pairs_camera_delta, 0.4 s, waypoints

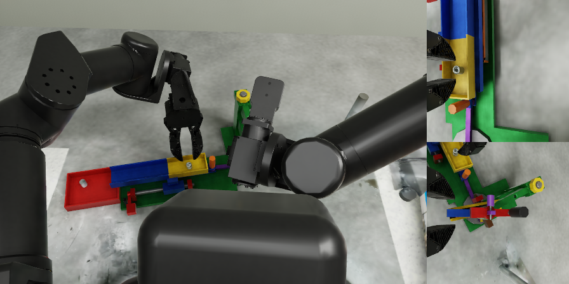R 86 35 726, 13 8 99, 96 23 -15, 36. L -68 31 884, 4 78 63, 99 -14 10, 26. Camera 833, 0 -59 -81

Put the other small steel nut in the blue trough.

R: position x=+0 y=+0 z=+0 grip=+1 | L: position x=+1 y=-21 z=-24 rotation rx=+0.4 ry=+0.2 rz=-0.2 grip=+1
